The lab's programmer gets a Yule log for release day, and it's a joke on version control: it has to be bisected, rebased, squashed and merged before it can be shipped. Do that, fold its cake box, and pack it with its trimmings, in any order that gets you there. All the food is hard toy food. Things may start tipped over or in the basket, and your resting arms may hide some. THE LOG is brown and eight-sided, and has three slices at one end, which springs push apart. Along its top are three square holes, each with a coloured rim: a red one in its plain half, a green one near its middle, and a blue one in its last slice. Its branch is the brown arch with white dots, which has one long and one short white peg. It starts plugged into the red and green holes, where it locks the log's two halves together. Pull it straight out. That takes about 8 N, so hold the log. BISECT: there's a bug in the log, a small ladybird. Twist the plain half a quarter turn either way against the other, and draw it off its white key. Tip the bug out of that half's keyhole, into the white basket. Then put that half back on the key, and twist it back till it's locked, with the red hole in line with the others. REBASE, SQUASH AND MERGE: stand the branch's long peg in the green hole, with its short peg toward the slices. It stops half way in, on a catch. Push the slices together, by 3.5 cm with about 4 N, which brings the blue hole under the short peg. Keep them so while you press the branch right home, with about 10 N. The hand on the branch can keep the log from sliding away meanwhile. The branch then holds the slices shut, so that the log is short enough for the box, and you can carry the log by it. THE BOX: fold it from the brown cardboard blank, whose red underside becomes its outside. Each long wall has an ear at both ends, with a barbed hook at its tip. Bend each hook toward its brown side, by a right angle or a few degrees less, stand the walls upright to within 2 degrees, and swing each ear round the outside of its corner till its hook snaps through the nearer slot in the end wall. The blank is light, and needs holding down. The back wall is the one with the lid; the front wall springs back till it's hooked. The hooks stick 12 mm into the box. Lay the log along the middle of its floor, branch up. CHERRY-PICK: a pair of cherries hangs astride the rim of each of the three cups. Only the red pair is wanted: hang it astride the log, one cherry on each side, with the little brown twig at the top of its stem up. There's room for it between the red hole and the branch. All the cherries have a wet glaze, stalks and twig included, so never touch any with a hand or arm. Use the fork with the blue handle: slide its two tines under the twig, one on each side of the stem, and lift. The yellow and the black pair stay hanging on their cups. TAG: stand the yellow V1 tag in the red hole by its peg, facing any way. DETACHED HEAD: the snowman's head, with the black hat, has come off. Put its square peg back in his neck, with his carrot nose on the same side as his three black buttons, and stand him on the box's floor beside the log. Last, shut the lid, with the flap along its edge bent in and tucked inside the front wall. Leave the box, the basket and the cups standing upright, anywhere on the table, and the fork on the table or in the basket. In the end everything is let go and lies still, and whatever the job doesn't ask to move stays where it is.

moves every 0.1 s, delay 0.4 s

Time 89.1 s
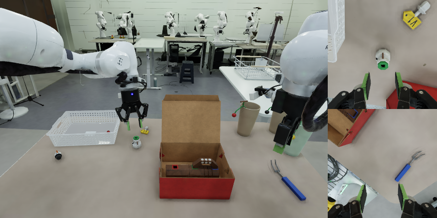C528 R586588361500600499573501568060e597510244 L469613421510596475593500538048e401522337

L503529492507501503500
L500525494503500501500
L498518499
L500514499
L501506499500500501460
L499501500500500501460
L498499501500500501460
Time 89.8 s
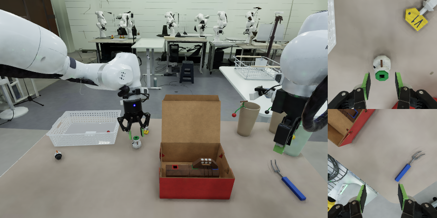C528 R586588361500600499573501568060e597510244 L470624419508598482593499536048e402520335

L499500501500500501465
L499500501500500501471
L499500500500500500472
L499500500500500500472
hold
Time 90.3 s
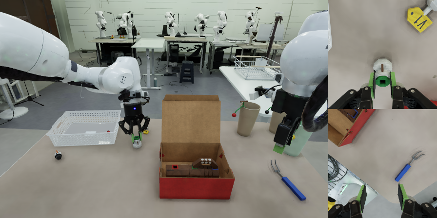C528 R586588361500600499573501568060e597510244 L470626418508598482593499536029e402521336

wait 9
L500487500
L500473500
L501457492
L502452484
L503459460
L502466442
L506473431
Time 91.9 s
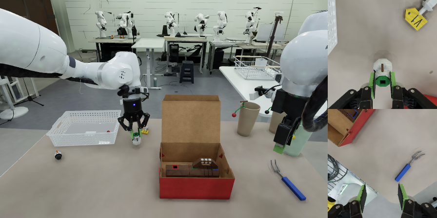C528 R586588361500600499573501568060e597510244 L470619418507598482593499536029e403519332

L512473435
L525480440
L534486443500501500490
L546493448
L551496453
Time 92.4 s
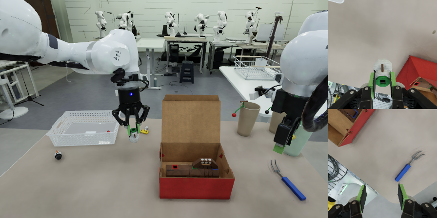C528 R586588361500600499573501568060e597510244 L473600394507598482593500536029e404507309

L557503463
L561507470
L565515486
L566520496499501501490
L566524505
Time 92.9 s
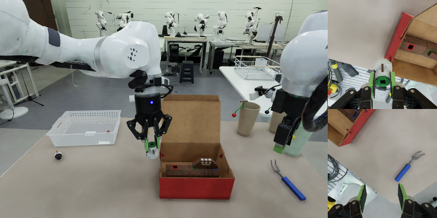C528 R586588361500600499573501568060e597510244 L494594366507598483594499535029e408505295

L564524507
L543523507
L523524504
L505526503
L503528502
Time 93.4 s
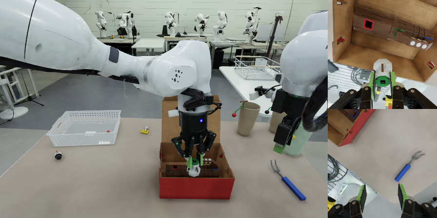C528 R586588361500600499573501568060e597510244 L527605360507598481594500534029e417513317

L502518500
L502505501
L501496501
L500497500
hold
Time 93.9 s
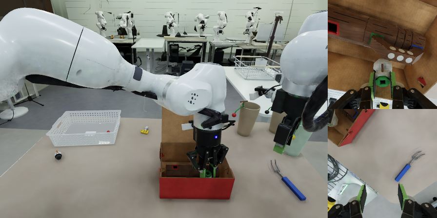C528 R586588361500600499573501568060e597510244 L536619361506598481594501534029e425522327

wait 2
L500502501
L500504501
L501507501
L502507502500499500490
L502507502
L501507501
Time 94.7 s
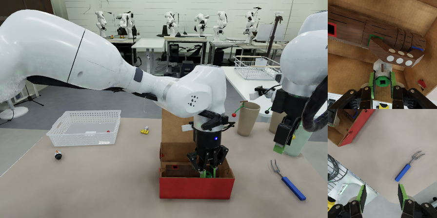C528 R586588361500600499573501568060e597510244 L536619361506598482594501534029e425522328

L501507501
L501508500
L501508500
L501508500
L501505501
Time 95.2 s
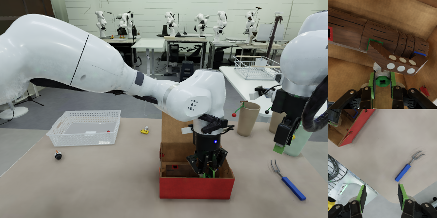C528 R586588361500600499573501568060e597510244 L536622361506598481594501535028e426523329

L502502501
hold
hold
hold
hold
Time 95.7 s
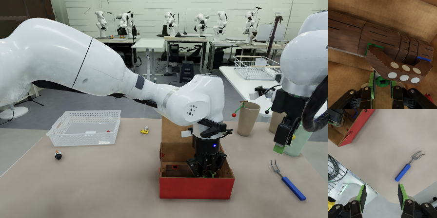C528 R586588361500600499573501568060e597510244 L536625361506598481594501535028e426524329

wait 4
L500500500500499500514
L500500500500499500510
L500500500500500500510
hold
hold
hold
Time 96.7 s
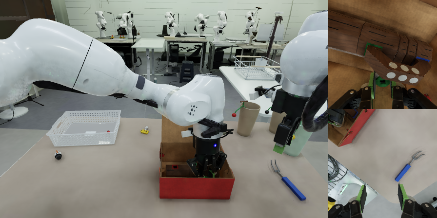C528 R586588361500600499573501568060e597510244 L536625362506598482594501535032e426524330

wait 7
L500490500
L500479500
L496463500500501500494
L492455499500501500494
L470455502501503500500
L450460504502505500500
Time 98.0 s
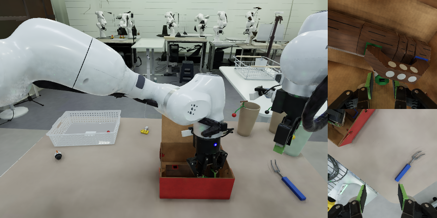C528 R586588361500600499573501568060e597510244 L537623362506598482594501535038e426523328

L436465506503506499500
L437466505504507498500
L439469507504507499500
L440471511504507499500
L443478522504508499500
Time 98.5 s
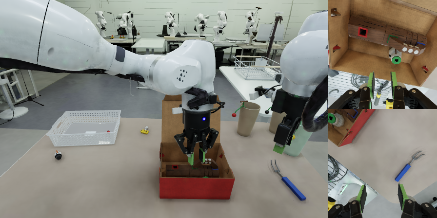C528 R586588361500600499573501568060e597510244 L523602364505599484596500530032e417513316

L445483529504509499500
L451494542505511499500
L455499551506512499500
L461507559507512500500
L466510560507512500500
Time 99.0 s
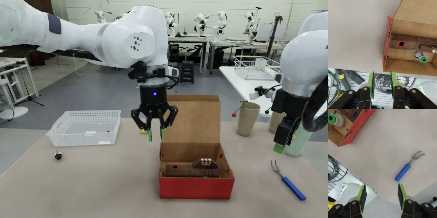C528 R586588361500600499573501568060e597510244 L492586372505600492599496515032e407504292

L477517562506512500500
L484521562506511501500
L498529561505509501500
L506532559505508501500
L514536558504507501500
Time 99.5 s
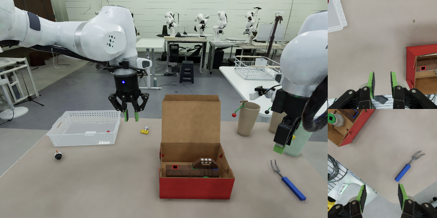C528 R586588361500600499573501568060e597510244 L470587400505600502600495492032e405505298

L517537558504506501500
L519537557503506501500
L518536556503506501500
L515528544503505501500
L512521534503504501500
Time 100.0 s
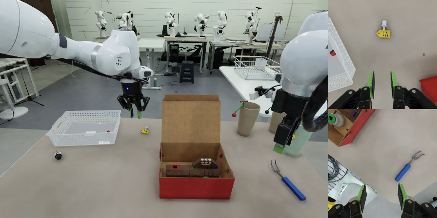C528 R586588361500600499573501568060e597510244 L471604431505599510597497476032e405514324

L505507516
L501500506
L499498499
hold
hold
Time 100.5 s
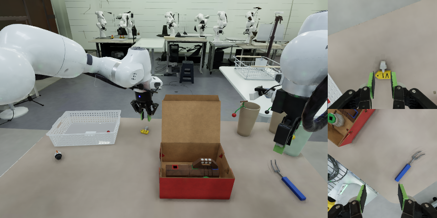C528 R586588361500600499573501568060e597510244 L478620453505599514594500467032e411531345

hold
hold
hold
hold
hold
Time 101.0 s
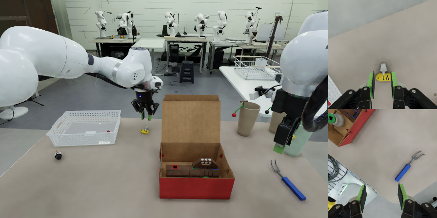C528 R586588361500600499573501568060e597510244 L478619454505599514594500467032e411532346

L501512501499499500500
L501525502
L502533505
L503530506
L502519504
L501513503
L500506503500500500468
L500502503500500500468
L500500502500500500471
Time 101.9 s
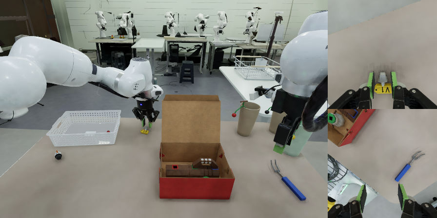C528 R586588361500600499573501568060e597510244 L479631454505599513595500468032e412536349

L500501501500500500481
L500501500500501500489
L500501500500501500489
L500501500500500500489
hold
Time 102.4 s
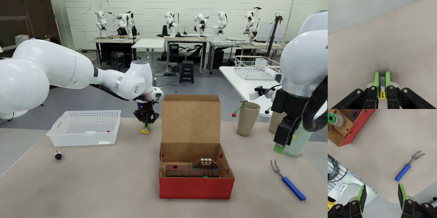C528 R586588361500600499573501568060e597510244 L479634455505599513595500468011e413538349

hold
hold
hold
hold
hold
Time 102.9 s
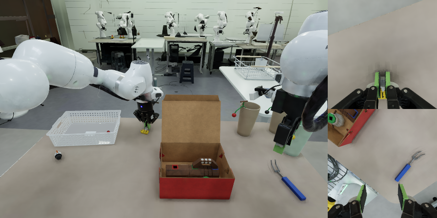C528 R586588361500600499573501568060e597510244 L479634455505599513595500468011e413537349

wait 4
R477498502499508506470 L500489500
R454497504497517511470 L500476500
R434496507495523515474 L500460495498497499490
R430497508494526517484 L499454489496494498490
R428496509494526518493 L499466471490486495490
R428496507494526518500 L499479457486478493490
R426497508491525517500 L498486448484474492490
R428497508490525518500 L499484448484473491490
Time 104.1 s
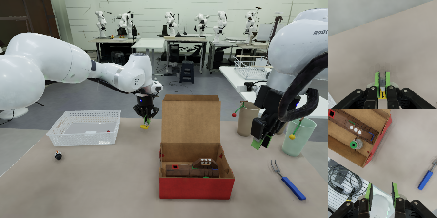C528 R566587363482598497587517546033e597508248 L479623454506599512596498471011e412534347

R428497509487524518500 L499483447483474492490
R428496508487523518500 L498484448482475493490
R428496508486522518500 L500485447481475494490
R429496509486521518500 L500484447481475495490
R445497507489516514500 L499484447480476497490
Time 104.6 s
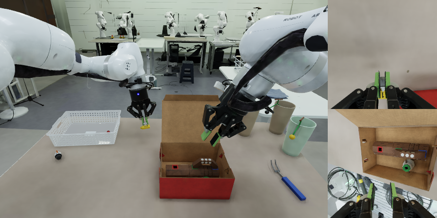C528 R529585366450587498587550496030e595506256 L479613431519598491597483517011e407522336

R458497506492512510500 L500483447479476498490
R480497503496507505500 L500484447478477499490
R493499501 L499484448477478500490
L499484447476479500490
L499483448476479500490
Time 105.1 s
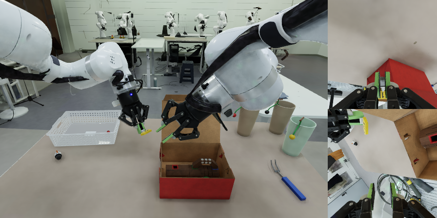C528 R496584370427569502561566455030e593504266 L478606404536588470575491565011e403512322

L499486456480482500490
L500488464485486500490
L502493481492493500490
L501496493
L501497501
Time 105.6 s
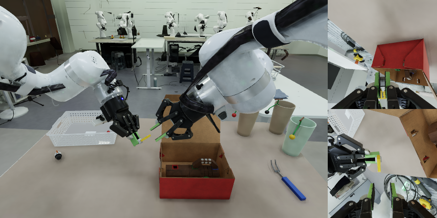C528 R493583370425567504557566451030e592504268 L478599378553571453543526587011e401506307

L501498501
hold
hold
L501498500
L501498500
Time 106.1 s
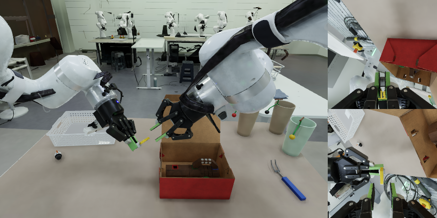C528 R493583370425567504557566451030e592504268 L478597371558566452534535588011e401504300

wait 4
R492507502499499499500
R484514504498498498500
R480518505
R483516503
R488510499
R491508499
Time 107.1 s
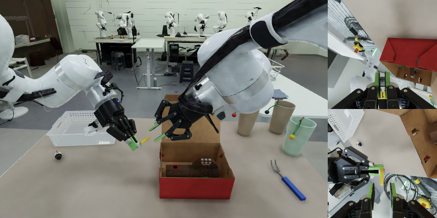C528 R491585370426567502558566451030e592504269 L478597371557566451534535587011e401505301

R496504501501500500470
R498501501501500500470
R500499500500500500474
R500500499500500499484
R500500499500500499493
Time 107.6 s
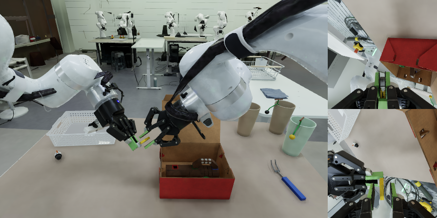C528 R484591371427568501559564451028e589504277 L478597371557566451534535587011e401505301

R500500500500500499493
R500500500500500500493
hold
hold
hold
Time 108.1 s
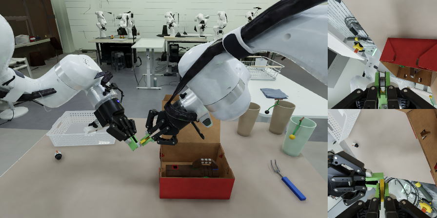C528 R484591371427568501559564451007e589504278 L478597371557566451534535587011e401505301

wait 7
L500500500500500500516
L500500500500500500516
L500500500500500500516
L500500500500500500506
hold
hold
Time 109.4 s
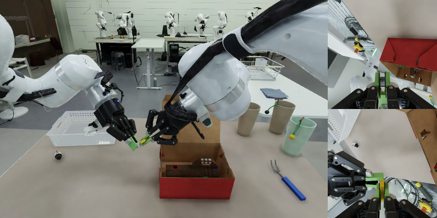C528 R484591371427568501559564451007e589504278 L478597371557566451534535587016e401505301

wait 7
L489488509
L479476518
L462481522505504503500
L455496519510507505500
R512503501504495489493 L447515518517510508500
R524507503507489478493 L438521520521512509500
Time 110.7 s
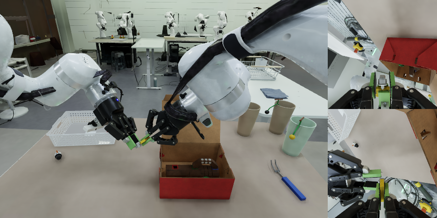C528 R484591371427568501559564451007e589504278 L476594373557566452534534587026e401505301

R532507505508486471493 L433525520523514511500
R533507506507485471493 L435525519521514511500
R534510508506485471493 L435526520520514512500
R533509508505484471493 L435525519520515513500
R531511507503484473493 L434525520519515514500
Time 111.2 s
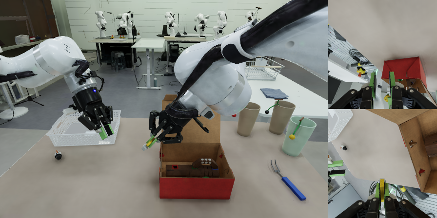C528 R490594372442581500576554464007e588504278 L449597385541584464546515587026e399504297

R528512507502486475493 L435524519518515514500
R517519505501492484493 L435525519516515515500
R509524504501496492493 L437524519516515515500
R504530502501498497493 L451518515513512512500
R502530502 L463513511510509509500
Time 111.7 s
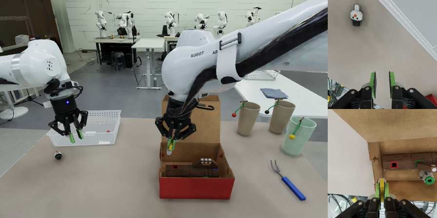C528 R507599374488599498599511495007e586504284 L414610396512599490568499573026e398503290

R500517501 L482506505504505505500
R501504501 L495502501
R501496501
R502499500
hold
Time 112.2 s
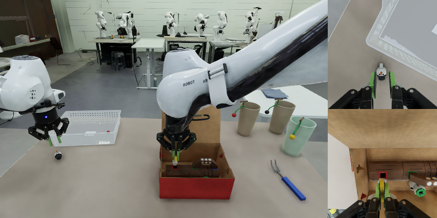C528 R510612375500600499600500501007e585506291 L389619404492599513583500556026e397503289

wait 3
R501502502501501500493 L498512502499499498500
R502505502502501500493 L497524503498499496500
R501507502 L496532505499500496500
R501508501502501500493 L497529505
R500507501 L499519503
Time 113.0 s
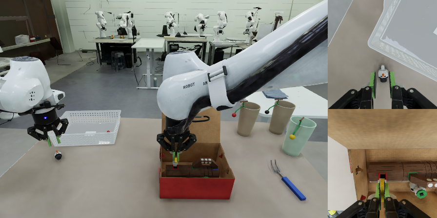C528 R510612375500600500600500501007e585506291 L389620404491599512583500556026e397503290

R500508500 L499513501
R500505500 L499505501
hold
L499499500501500501474
L499499500501500501474
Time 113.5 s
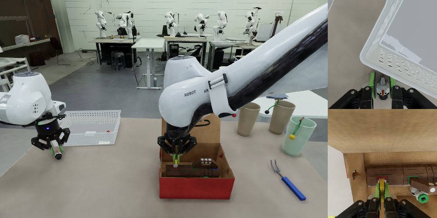C528 R511615376500600502600500499007e585506292 L388633405495599511582498557026e394504299

L500500499500500500477
L500500499500500500487
L500500499500500500493
L500500500500500500493
L500500500500500500493
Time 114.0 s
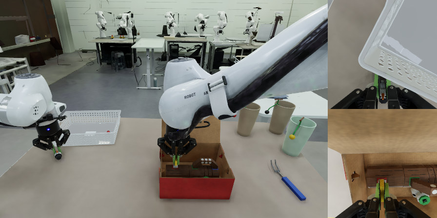C528 R511616376500600502600500499007e584506292 L387634406494599511582498557010e394504300

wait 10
R500504499 L500487499
R500508499 L500474499
R500507500500500500517 L507460496499498498493
R500503501500500500517 L514457492497496496493
R500503501500500500517 L537469482493489491493
R499501501500500500507 L554479474490482487493
R499492501 L566487470489480485493
